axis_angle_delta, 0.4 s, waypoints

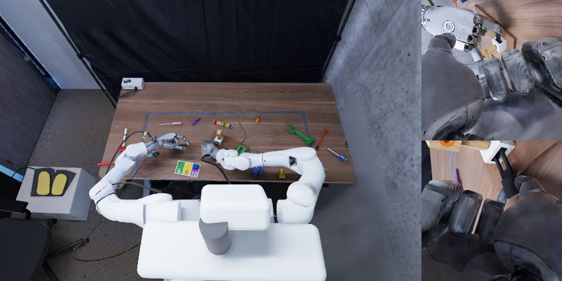R 484 58 36, 59 -32 -74, -52 -85 -5, 17, tips -48 -153 236, -46 -178 237, -25 -147 137, -3 -149 133, 15 -155 126. L 447 198 150, -43 -84 -31, 84 -25 -48, 31, tips -72 147 227, -72 186 228, -35 153 129, -16 156 127, 5 164 120. Camera -160 41 1321, 48 2 -88, -1 -100 -2

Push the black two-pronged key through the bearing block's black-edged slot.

right position: -0.9 0.6 0.0; rotation: 0.74 -0.18 0.65 0.2; gripper: 0.0; thumb: 0.0 0.0 0.0; index: 0.0 0.0 0.0
left position: 0.0 0.0 0.0; rotation: -0.44 -0.85 0.28 0.1; gripper: 3.2; thumb: 0.0 0.0 0.0; index: 0.0 0.0 0.0; ring: 0.0 0.0 0.0
